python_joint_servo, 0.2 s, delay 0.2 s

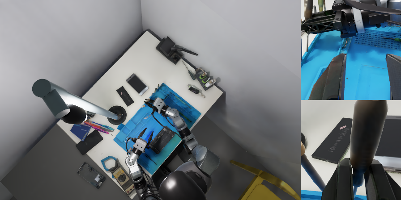R joints -27 -1 -23 3 -3 21 33, 385 -174 72, 94 25 -24, 22 -97 -14, 9. L joints -29 14 -16 -21 -7 39 -54, 257 -62 131, 21 -95 -22, -98 -22 2, 33. Camera 245 -55 1079, 13 -14 -98, -72 -69 0
right.servo_j([-0.475, -0.010, -0.408, 0.059, -0.050, 0.370, 0.577])
right.gripper.move(0.009)
left.servo_j([-0.506, 0.252, -0.284, -0.359, -0.128, 0.672, -0.939])
left.gripper.move(0.033)

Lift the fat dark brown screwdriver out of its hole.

right.servo_j([-0.509, -0.022, -0.337, -0.044, -0.143, 0.561, 0.523])
right.gripper.move(0.000)
left.gripper.move(0.032)
